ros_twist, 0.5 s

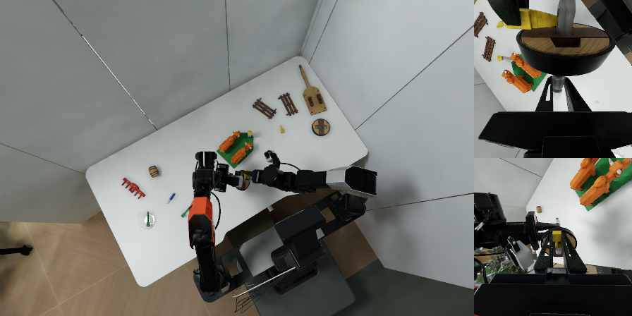R 299 7 220, 62 50 -61, -20 -65 -74, 14. L 323 74 155, -11 -53 -84, -80 55 -24, 20. Camera 119 148 1462, 20 -10 -98, -46 -89 0

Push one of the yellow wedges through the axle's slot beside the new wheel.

right_twist: {linear: {x: 0.003, y: -0.002, z: 0.001}, angular: {x: 0.00, y: -0.01, z: -0.02}}
right_gripper: {position: 0.000}
left_twist: {linear: {x: 0.001, y: 0.000, z: 0.000}, angular: {x: 0.01, y: 0.02, z: -0.01}}
left_gripper: {position: 0.000}
